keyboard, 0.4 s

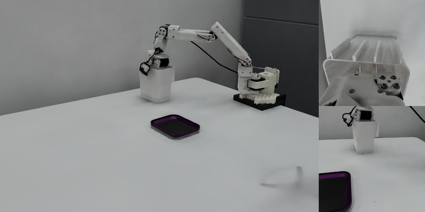R -14 288 957, -19 98 4, 67 16 -72, 17. Camera 340, 0 35 94, 100 0 0

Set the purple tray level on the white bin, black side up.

> d5 r60 s1 i1 j8 z8
